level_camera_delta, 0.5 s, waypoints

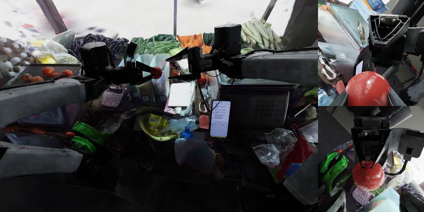R 20 281 392, -99 10 -4, -10 -69 71, 56. L -37 291 387, 98 12 18, 21 -73 -65, 33. Camera 651, -6 77 64, 100 7 0

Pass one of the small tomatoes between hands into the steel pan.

R498500497499498500499 L503492496504503498496
